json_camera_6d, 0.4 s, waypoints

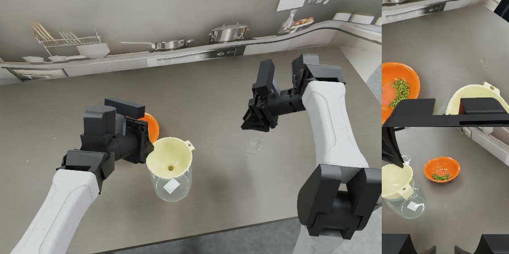R 150 -11 762, -79 17 59, 28 -76 59, 27. L -107 58 742, 47 -21 86, 87 25 -42, 4. Camera 824, 0 -58 -82
{"right": {"position": [0.150, -0.011, 0.762], "rotation": [-0.548, -0.630, -0.550, 0.281, -0.758, 0.588], "gripper": 0.027}, "left": {"position": [-0.107, 0.058, 0.742], "rotation": [0.122, -0.945, -0.303, 0.873, 0.248, -0.421], "gripper": 0.004}}

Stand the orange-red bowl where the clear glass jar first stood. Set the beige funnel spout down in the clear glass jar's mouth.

{"right": {"position": [0.159, -0.020, 0.761], "rotation": [-0.562, -0.583, -0.587, 0.253, -0.796, 0.549], "gripper": 0.027}, "left": {"position": [-0.107, 0.058, 0.742], "rotation": [0.119, -0.946, -0.301, 0.876, 0.243, -0.418], "gripper": 0.000}}
